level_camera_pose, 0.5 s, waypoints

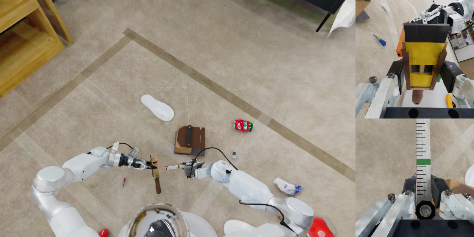R 47 1335 334, -61 74 28, -13 -44 89, 18. L -99 1280 317, 96 26 -12, 15 -82 -55, 44. Camera 1531, 2 90 43, 100 -2 0
R512834333439574528487456589018 L475820329596526488515418445044

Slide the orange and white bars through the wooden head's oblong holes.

R509822336435567536488444582000 L475820329596525488515418445000
